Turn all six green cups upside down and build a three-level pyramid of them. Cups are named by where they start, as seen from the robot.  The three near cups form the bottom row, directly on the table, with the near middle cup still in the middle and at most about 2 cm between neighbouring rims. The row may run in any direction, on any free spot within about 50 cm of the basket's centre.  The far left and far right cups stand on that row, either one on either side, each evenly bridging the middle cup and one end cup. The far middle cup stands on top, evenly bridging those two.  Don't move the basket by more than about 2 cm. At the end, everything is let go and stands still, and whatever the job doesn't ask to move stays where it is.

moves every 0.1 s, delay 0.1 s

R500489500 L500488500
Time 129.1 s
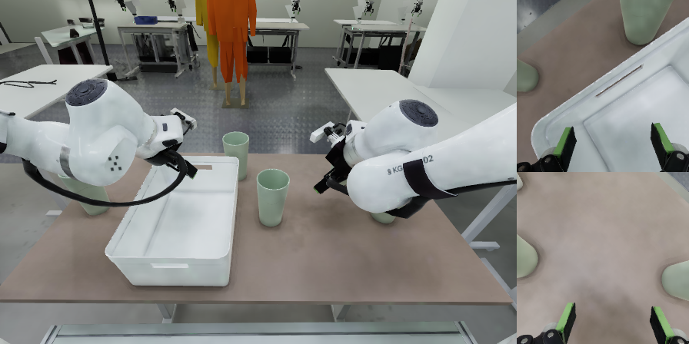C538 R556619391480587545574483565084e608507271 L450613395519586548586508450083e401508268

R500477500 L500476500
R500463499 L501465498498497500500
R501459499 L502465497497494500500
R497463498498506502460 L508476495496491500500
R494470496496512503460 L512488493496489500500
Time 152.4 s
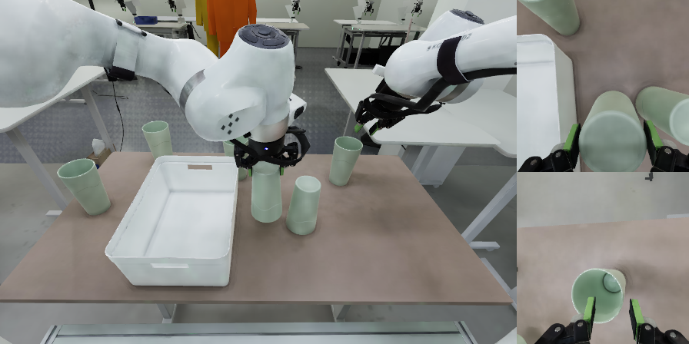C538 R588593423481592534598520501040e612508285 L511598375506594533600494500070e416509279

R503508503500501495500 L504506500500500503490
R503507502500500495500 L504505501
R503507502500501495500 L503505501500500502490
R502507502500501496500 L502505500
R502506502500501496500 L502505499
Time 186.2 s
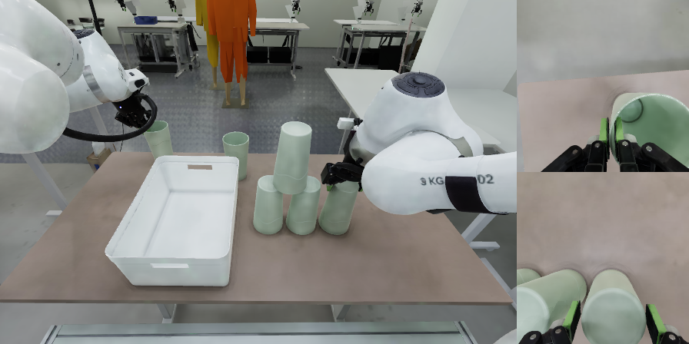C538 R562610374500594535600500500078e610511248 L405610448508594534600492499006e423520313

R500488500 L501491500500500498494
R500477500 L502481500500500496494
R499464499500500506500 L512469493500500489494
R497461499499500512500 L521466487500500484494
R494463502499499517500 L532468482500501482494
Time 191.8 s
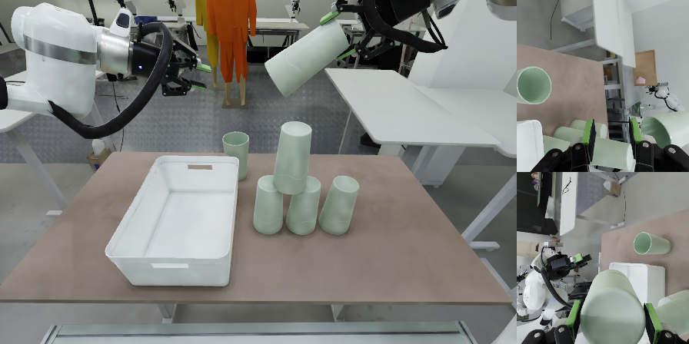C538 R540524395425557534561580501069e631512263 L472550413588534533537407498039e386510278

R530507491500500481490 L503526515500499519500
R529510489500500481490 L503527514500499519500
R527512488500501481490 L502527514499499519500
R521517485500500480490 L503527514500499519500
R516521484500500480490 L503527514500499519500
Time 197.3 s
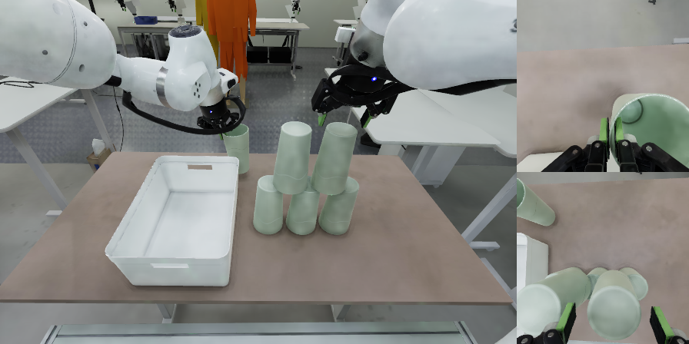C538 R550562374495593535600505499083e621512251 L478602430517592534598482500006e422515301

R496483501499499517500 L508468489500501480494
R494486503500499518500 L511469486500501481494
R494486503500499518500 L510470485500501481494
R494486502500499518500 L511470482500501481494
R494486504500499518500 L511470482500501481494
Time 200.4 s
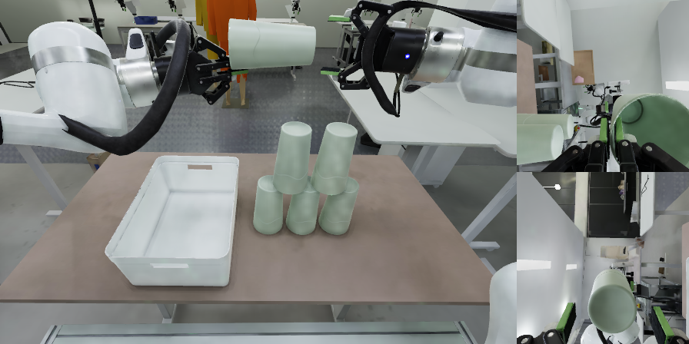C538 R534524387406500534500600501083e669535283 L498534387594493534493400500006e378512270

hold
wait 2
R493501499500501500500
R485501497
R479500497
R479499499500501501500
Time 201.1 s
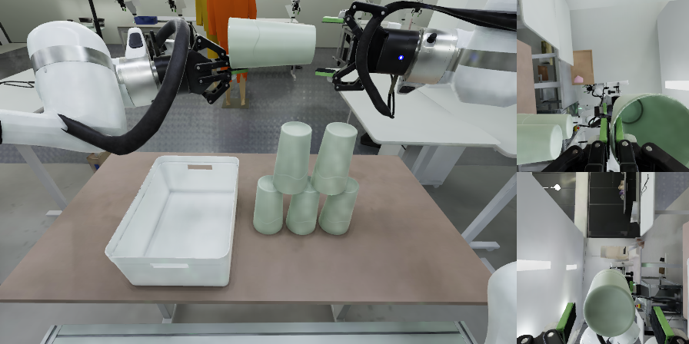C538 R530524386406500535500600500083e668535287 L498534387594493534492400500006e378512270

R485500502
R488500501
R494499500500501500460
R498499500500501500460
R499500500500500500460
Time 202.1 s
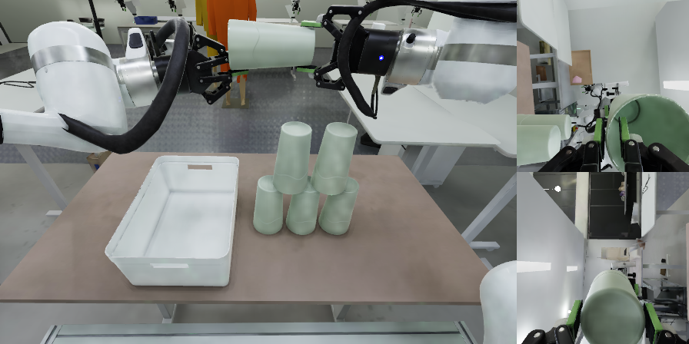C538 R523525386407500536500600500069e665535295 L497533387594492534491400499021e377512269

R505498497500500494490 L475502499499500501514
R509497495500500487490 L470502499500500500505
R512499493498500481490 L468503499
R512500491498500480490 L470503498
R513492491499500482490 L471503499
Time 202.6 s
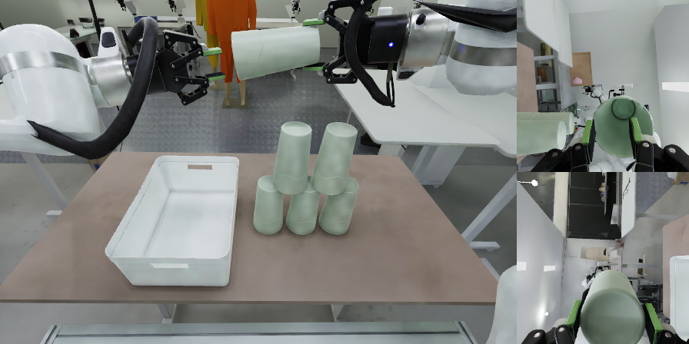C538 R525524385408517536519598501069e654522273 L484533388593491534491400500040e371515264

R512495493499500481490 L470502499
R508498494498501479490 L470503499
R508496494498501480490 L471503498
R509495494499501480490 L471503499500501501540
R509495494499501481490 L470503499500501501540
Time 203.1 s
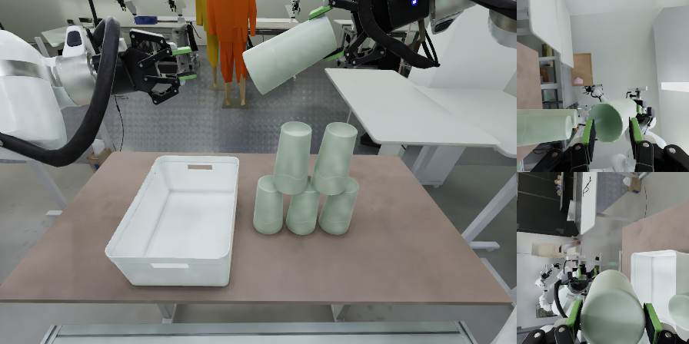C538 R531520381419547535551586501069e640516257 L469533388594492534491400499041e366518258

R507496496499501481490 L470503499499501501540
R507496496499501481490 L472503498499500500531
R507498497498501483490 L476503499500500500523
R505498497499501486490 L479503499500500500514
R505499498499501485490 L488503499499501501505
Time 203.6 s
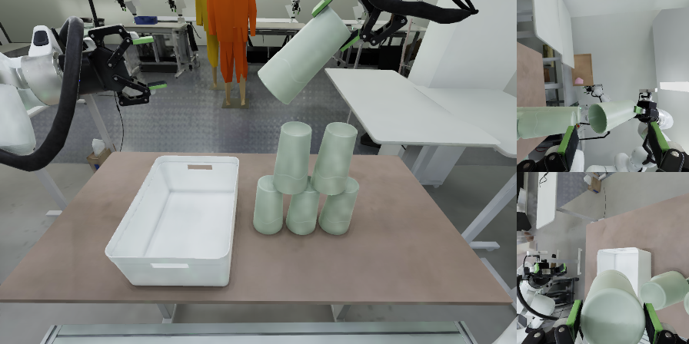C538 R534518377438571534575566501069e630513256 L455533388594491534491400499081e363521253

R506499497499501483490 L494502499
R506498497499501481490
R506499497500502481490 L499502500
R506501498499502480490 L500502500
R505502498499501480490 L500502500
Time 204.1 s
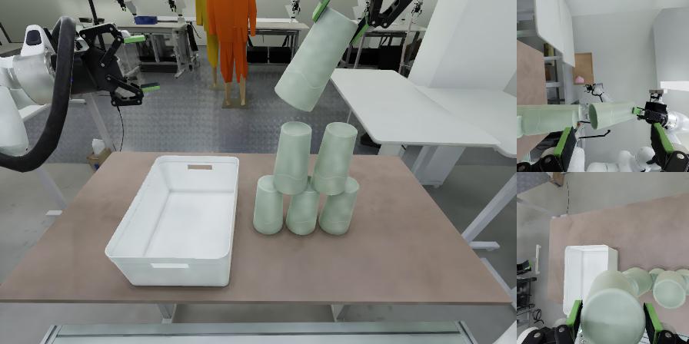C538 R536518375463586534592539501069e622510261 L452533388594492534491400500083e362522252

R505504500499501481490 L500502500
R504506500500502482490 L500502500
R504506500500502484490 L500502500
R503506501500501487490
R503506502500501491490
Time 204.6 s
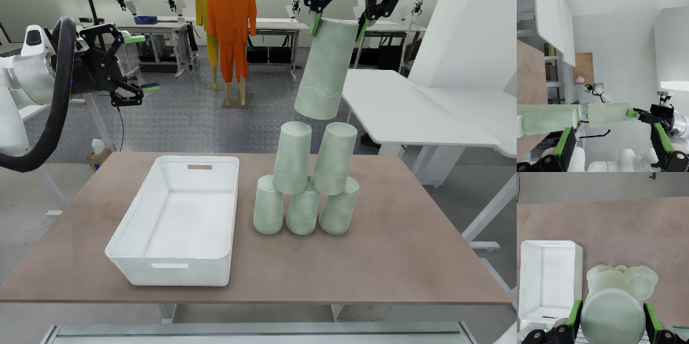C538 R537520374492594533600508501069e613508267 L452534388594492533492400500083e362522252

R504507501500501493490
R503505501500501496490
R502504502
R502502502
R502502502
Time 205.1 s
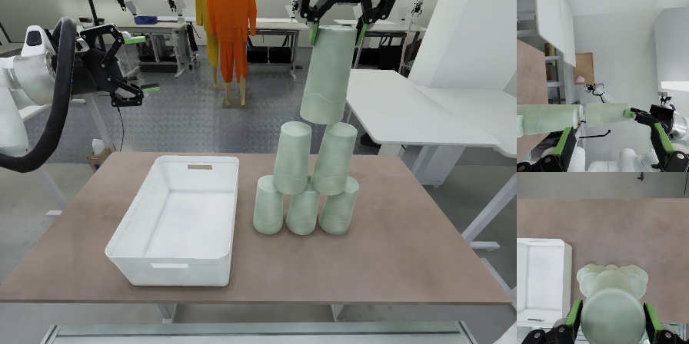C538 R538522374499594533600501501069e611507269 L452534388594492534492400500083e362522252

R502501501
R502501501
R502501501
R502502502
R502502502
R501501501
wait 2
R502506500
R502512500
R502515500
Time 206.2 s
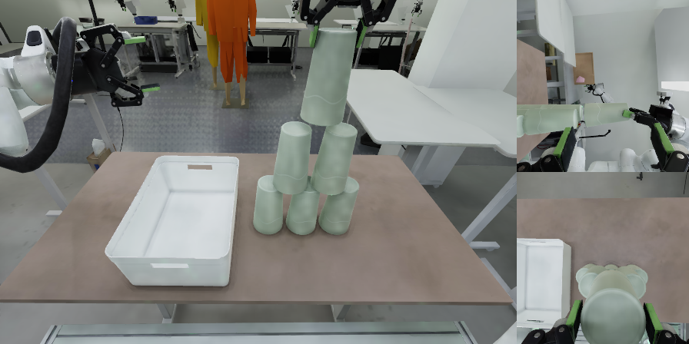C538 R538524374499594533600500501069e611508268 L452534388594492534492400500083e362522252

R502514500501500500490
R502510500
R501508501
R501505501
R501503501
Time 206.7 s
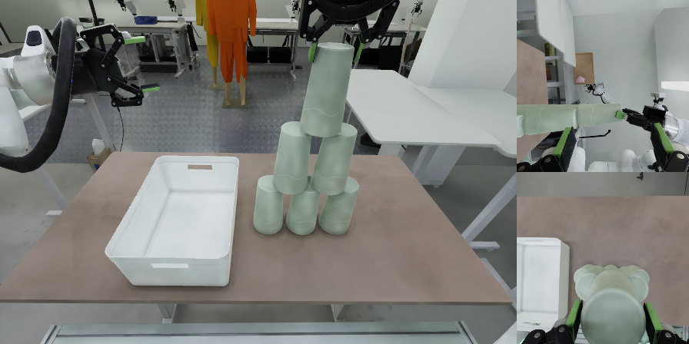C538 R538529373499594534600500501069e613508266 L452534388594492534492400500083e362522252

hold
hold
R501501501501501500515
R500500501501501500515
R500499500500500500515
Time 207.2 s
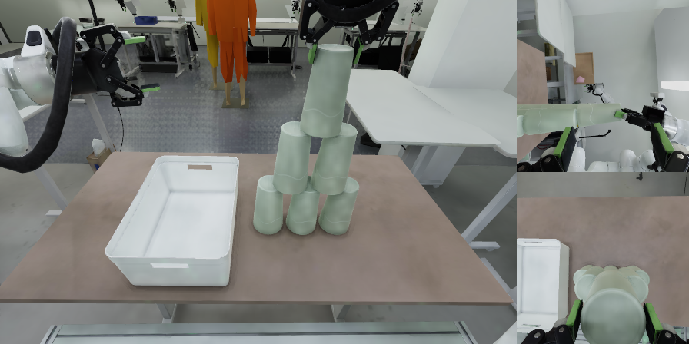C538 R538530374499594534600501500072e614508266 L452534388594492534492400500083e362522252

R500499500500500500509
R501490500
R500481500
R503470499
R504467499
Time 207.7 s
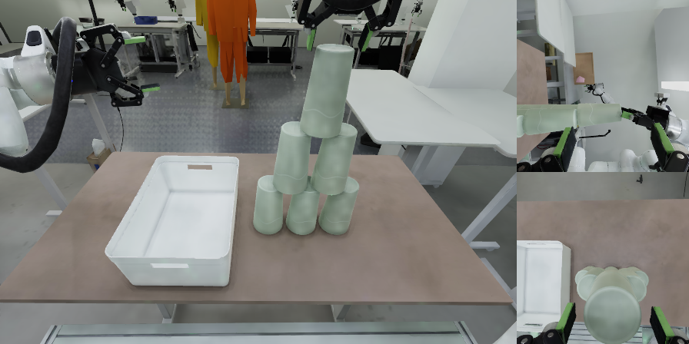C538 R539524373499594535600501500084e613508266 L452534388594492534492400500083e362522252

R511474497
R517482495
R524485494
R527481492
R522481493
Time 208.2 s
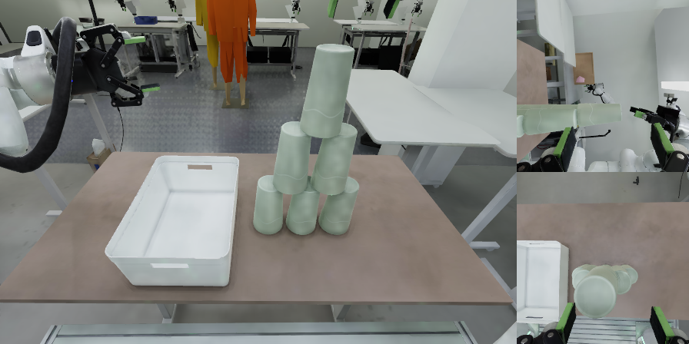C538 R547512371499594535600501500084e613508268 L452534388594492534492400500083e362522252

R515483496
R506491499
R502497501
hold
hold
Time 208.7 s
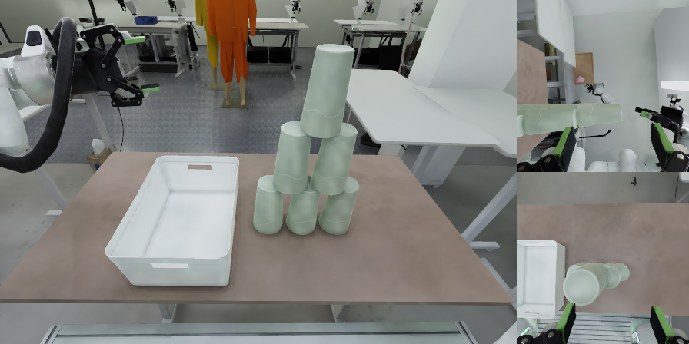C538 R552506370499594535600501500084e614508267 L452534388594492534492400500083e362522252

hold
hold
hold
hold
hold
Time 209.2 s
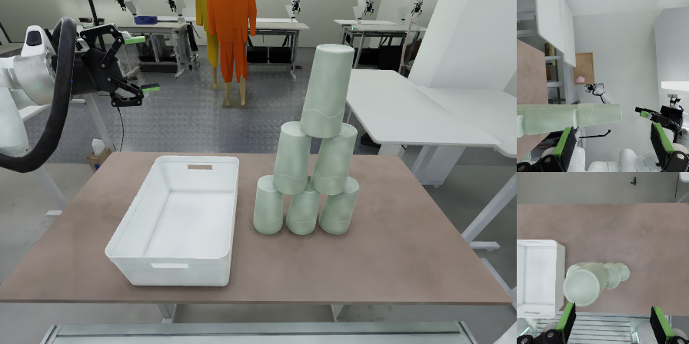C538 R552506370499594535600501500084e613508267 L452534388594492534492400500083e362522252

hold
hold
hold
hold
hold
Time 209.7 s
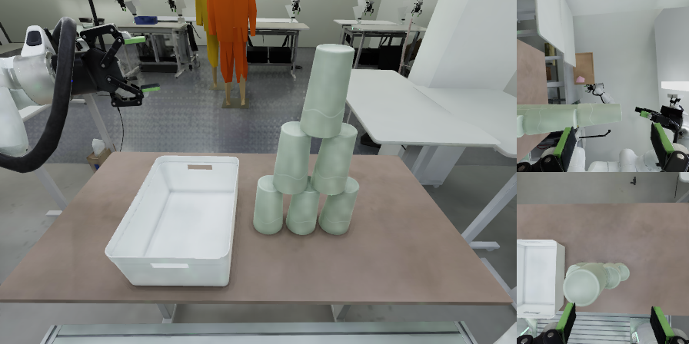C538 R552506370499594535600501500084e613508267 L452534388594492534492400500083e362522252

hold
hold
hold
hold
hold
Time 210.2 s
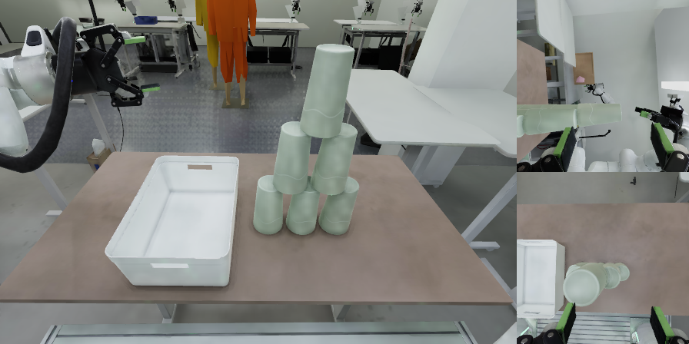C538 R552506370499594535600501500084e613508267 L452534388594492534492400500083e362522252

done
